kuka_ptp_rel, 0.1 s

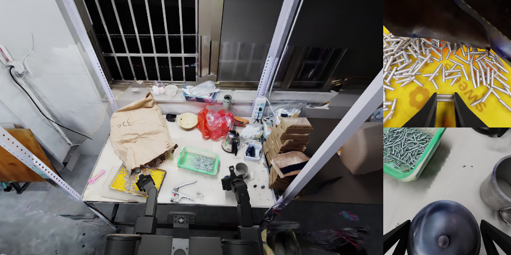R joints -11 18 2 -100 -23 9 69, 471 -245 95, 64 17 -75, 26 -96 0, 85. L joints 15 -1 -1 81 -3 41 -52, 486 325 18, 54 47 -70, 65 -76 0, 20. Camera -109 -54 1225, 67 4 -74, 5 -100 -2

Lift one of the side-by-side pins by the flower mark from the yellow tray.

R: PTP_REL {A1 -0.08, A2 0.07, A3 -0.02, A4 0.23, A5 -0.03, A6 0.05, A7 -0.06}
R: GRIP(82.4)
L: PTP_REL {A1 -0.30, A2 0.11, A3 -0.45, A4 1.64, A5 -1.44, A6 0.30, A7 -2.03}
L: GRIP(18.3)
